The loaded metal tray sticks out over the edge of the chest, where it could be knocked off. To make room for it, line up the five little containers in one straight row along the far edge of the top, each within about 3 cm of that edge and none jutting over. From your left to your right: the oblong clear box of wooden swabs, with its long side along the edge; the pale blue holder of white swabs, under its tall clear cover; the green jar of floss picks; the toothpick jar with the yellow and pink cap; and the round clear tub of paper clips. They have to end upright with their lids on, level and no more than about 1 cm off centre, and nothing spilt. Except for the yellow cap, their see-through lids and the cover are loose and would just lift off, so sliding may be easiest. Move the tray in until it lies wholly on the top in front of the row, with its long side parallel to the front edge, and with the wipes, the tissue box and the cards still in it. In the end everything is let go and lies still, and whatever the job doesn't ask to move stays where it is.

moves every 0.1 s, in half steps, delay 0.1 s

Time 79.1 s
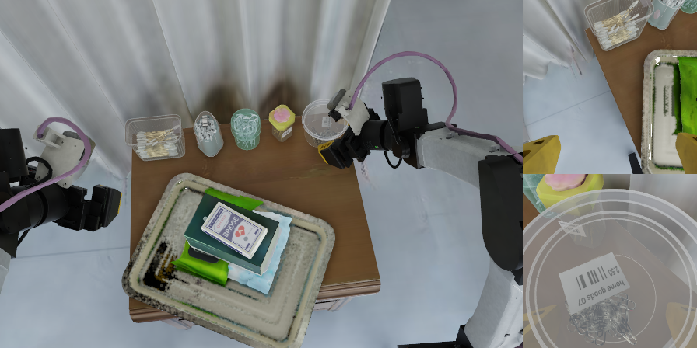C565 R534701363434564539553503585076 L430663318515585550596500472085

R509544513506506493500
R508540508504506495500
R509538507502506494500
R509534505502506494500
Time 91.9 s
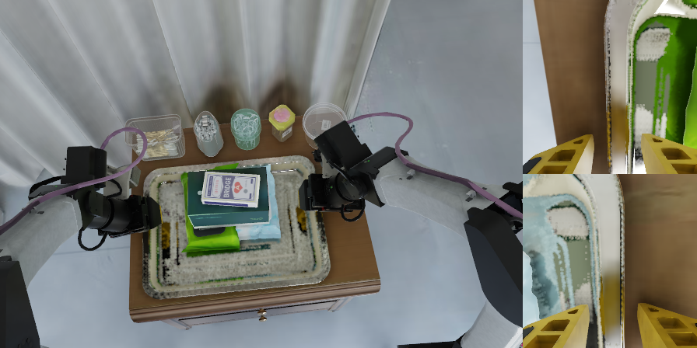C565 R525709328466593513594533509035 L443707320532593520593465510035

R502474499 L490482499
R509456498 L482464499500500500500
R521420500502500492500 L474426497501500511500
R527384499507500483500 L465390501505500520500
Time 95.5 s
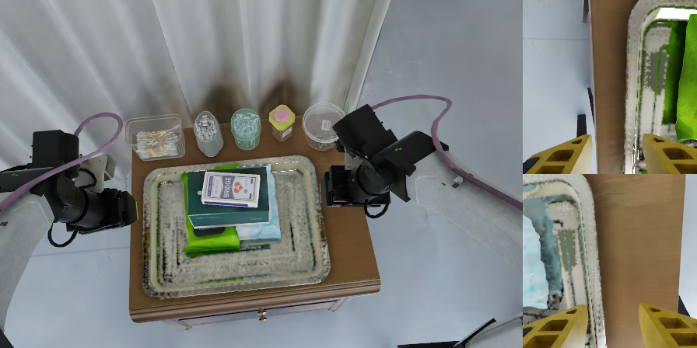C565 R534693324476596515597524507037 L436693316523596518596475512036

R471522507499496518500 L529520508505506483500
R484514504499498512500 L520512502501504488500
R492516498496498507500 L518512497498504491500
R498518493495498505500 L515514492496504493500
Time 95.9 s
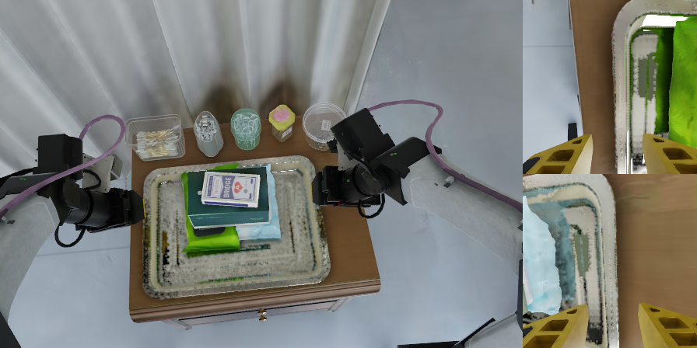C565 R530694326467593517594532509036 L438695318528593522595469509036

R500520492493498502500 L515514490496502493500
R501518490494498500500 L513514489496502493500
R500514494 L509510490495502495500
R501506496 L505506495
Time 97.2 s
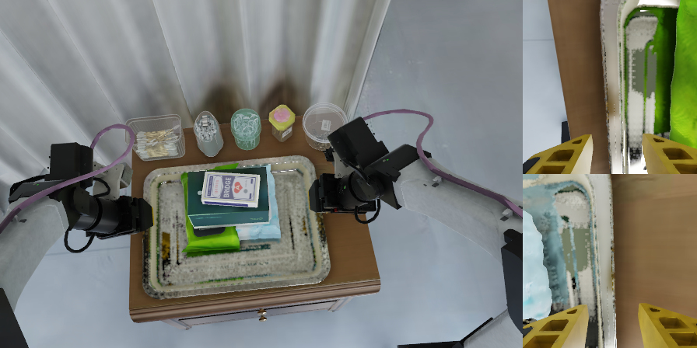C565 R529702324466593512594533509036 L442701316533593518594465507036

R476538506 L513542514504496501500
R481522507 L506524516506494502500
R487508509 L502510515505494504500
R494500507504502501491 L499502512505496504491
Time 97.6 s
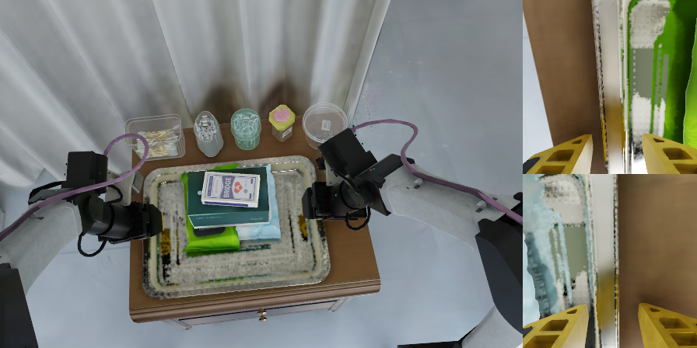C565 R527708323466593512594533509036 L444708316533593517593465507036

R495498505504500501491 L498500508503496503491
R497498503502500501482 L496502505501496502482
R498500501501502498482 L495502503501496504482
R499500502501502498485 L496502501499498504485
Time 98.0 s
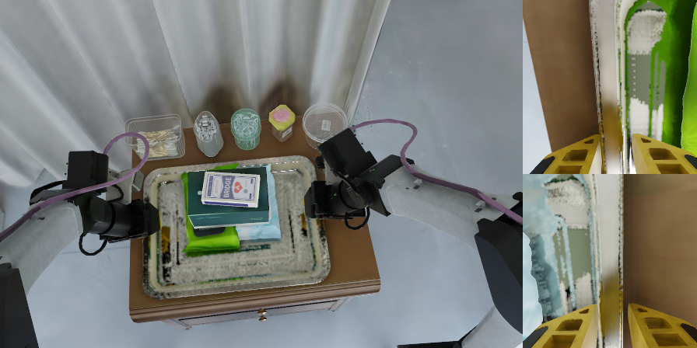C565 R526708324464592513593535510018 L445707317533592519593465508017

R506502502499502496489 L498502499499498502489
R506502502501500496494 L498500499499500502494
R504502501501500496494 L498500499501500502494
R504502501501500496494 L500500500499500502494
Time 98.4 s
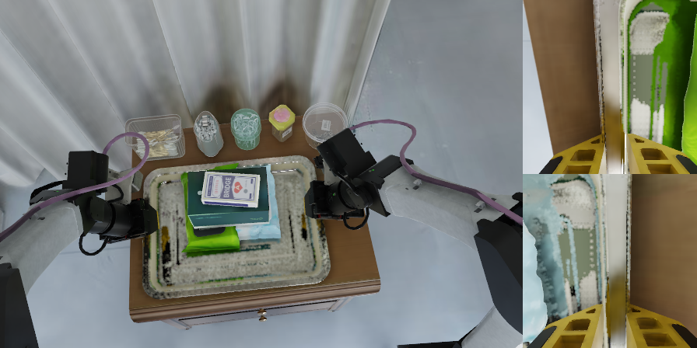C565 R525708324463592513593536509013 L444708317533592519593465509013

R504502501
R504502501
R504502501
R504502501
R503500503
R503500503
R503500503
R503500503
hold
hold
R503500503
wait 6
R501488502 L500488500
R501476502 L500476500
R503468503 L499468502
R503462505 L498460506
R501466511 L495460511
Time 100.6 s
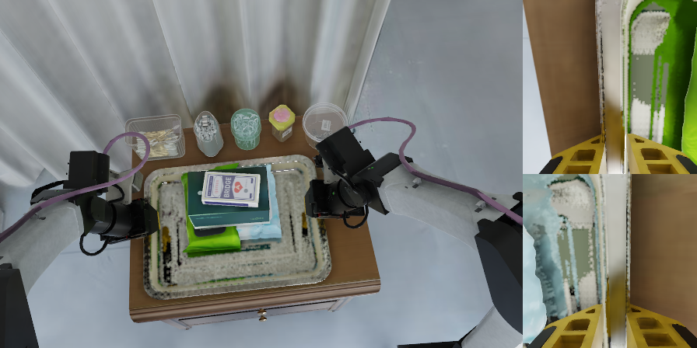C565 R525707324466593512594533509014 L445707317533593518593465511013

R501468517 L493462517508502502490
R499472527505502504490 L491464525510502503490
R497474534507502506490 L489466532512502503490
R494476536507500506490 L488466536512502503490
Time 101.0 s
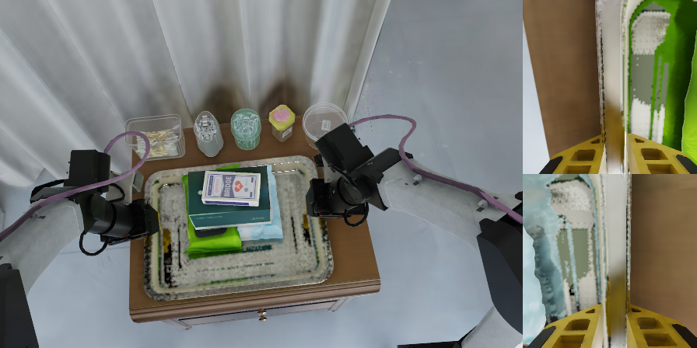C565 R526706323467594510594532509014 L445707316534593516593464512013

R494478536507502506490 L487468538512502503490
R496478530506502508490 L488468536512502503490
R495478526506502508490 L489470532512504503490
R495484524506502508490 L490476528512504503490
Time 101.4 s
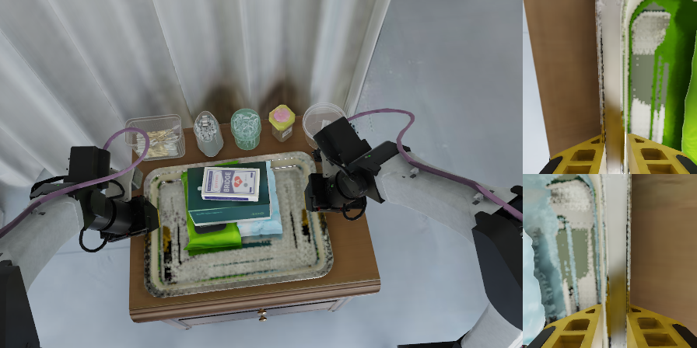C565 R526705326468594510594531510014 L445706317533593516593465513013

R495490524506502508490 L488482528510504503490
R496496522508504508490 L489488526510504503490
R496500522506504508490 L490492528512504503490
R497504518506504508490 L491498526512504503490
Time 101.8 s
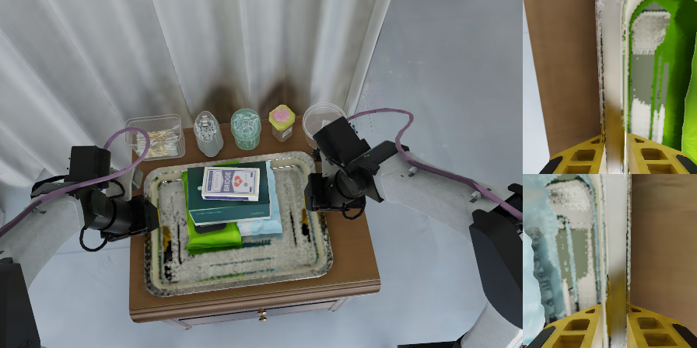C565 R525706327468594510594531511014 L445707318533593516593465513013

R498508516504504507490 L490502522510504503490
R497504510504504507490 L491500518508504502490
R498502506502504507490 L492498514508504502490
R499500502500504508490 L492498512506504502490
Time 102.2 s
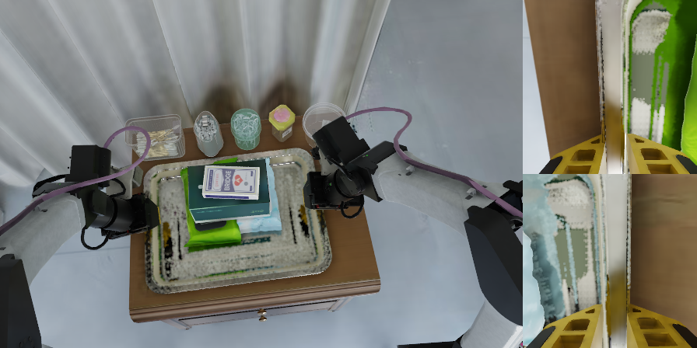C565 R525707328468594512594531512014 L445708319533593518593465513013

R501500502500504508490 L492498512506504502490
R501500502500504506490 L492496512506504502490
R499498502500504506490 L492496512506504502490
R499498502500504506490 L492498512506504502490
R499498502500504506490 L495498511506504502490
R499498502500504506490 L495496511506504502490
R499498502500504506523 L495498511506504502523
R499498502498504506523 L495498509506504502523
R498498501498504508517 L496496507504502501517
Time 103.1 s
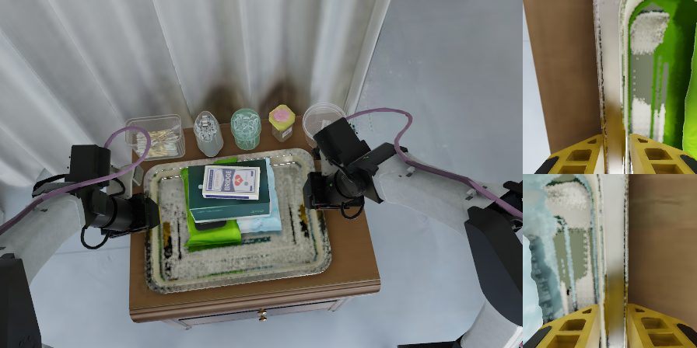C565 R526708329469594514595530511027 L444708320532593520594466509026

R483492493494500513500 L500496500
R482492491495498511500 L504496495495494496500
R484492491495496511500 L504498493495494496500
R492474492495496509500 L497482489493494496500
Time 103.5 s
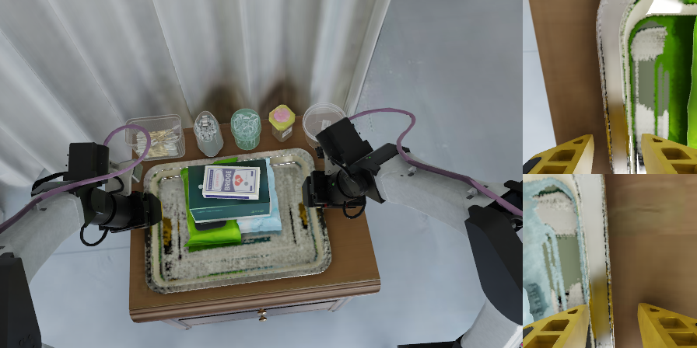C565 R527709330469594515595529509036 L443707322530593522594467507035

R500456494496496507500 L489466489495494496500
R516422496501498496500 L478428490496496505500
R523388500506498485500 L474396491500498516500
R528352506519498470517 L471362492509498534517
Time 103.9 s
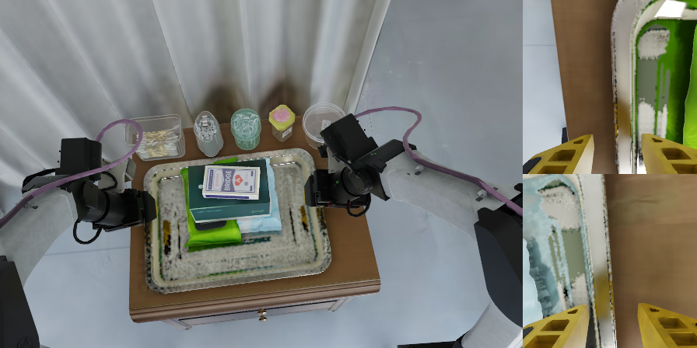C565 R528704329468594513595531508036 L441702322529593520594468511035

R538338504527500456517 L467350485514498547517
R543346493531500448525 L467354476517496552525
R547358486534502445517 L468364474518494553517
R549392487526504458516 L465396476514490539516
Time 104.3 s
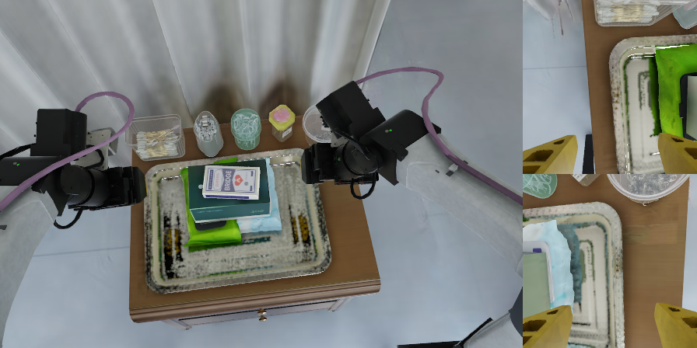C565 R529678333481594529598516512064 L437677324511594533599486507063

R548416491521504470508 L464422480511490526508
R539448494512504480500 L474460482504492514500
R526468495508502488500 L485480486502494509500
R515478498505500491500 L491490489501496504500
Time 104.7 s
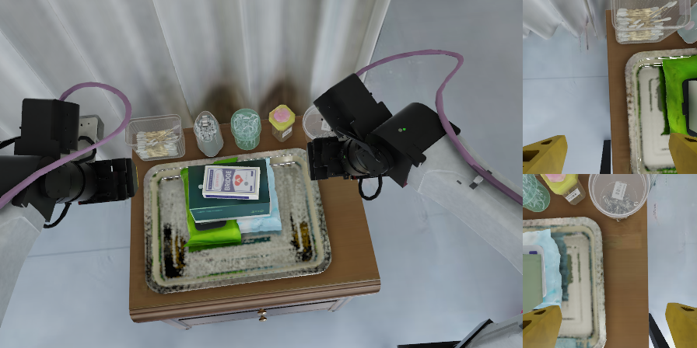C565 R534668332493592538599503511076 L434666323498592539600498508075

R509480498504500495500 L492488492
R506480500505500495500 L495488495
R504480501505500497500 L495488496
R502482501 L497488497
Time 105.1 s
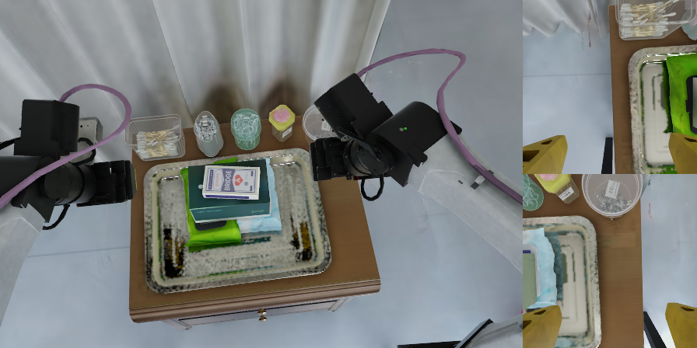C565 R535667331496593538599500511076 L434666322497592538600499509075

R501486498 L497492497
R499490498 L498496499
R499496498
hold
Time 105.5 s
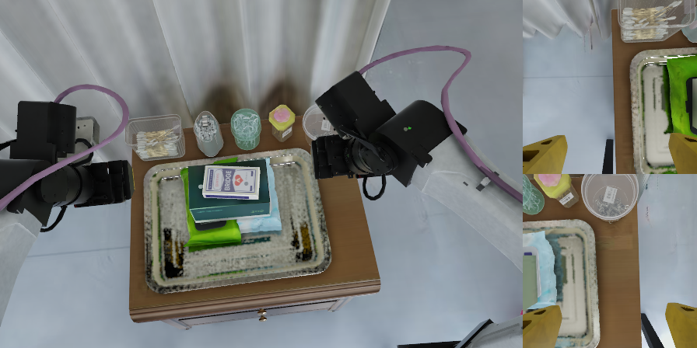C565 R536665331496592539599500510076 L433665322496592540600500510075

hold
hold
hold
hold
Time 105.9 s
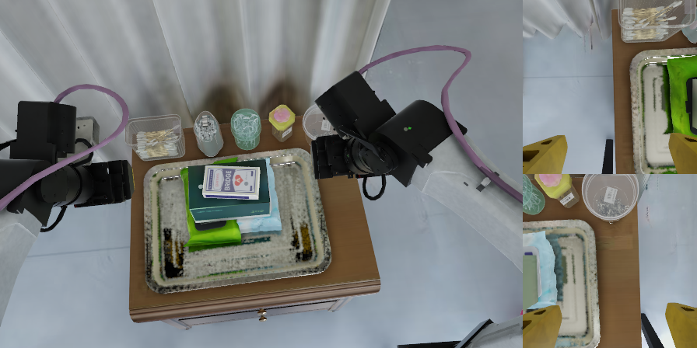C565 R536665331496592539599500510076 L433665322496592540599500510075

hold
hold
hold
hold
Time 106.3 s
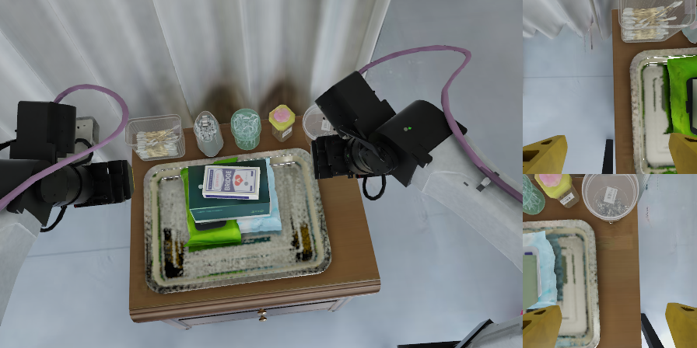C565 R536665331496592539599500511076 L433665322496592540599500510075

hold
hold
hold
hold
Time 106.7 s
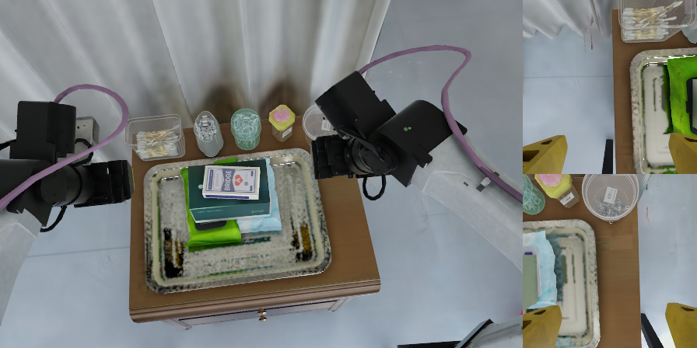C565 R536665331496592539599500511076 L433665322496592540599500510075

done
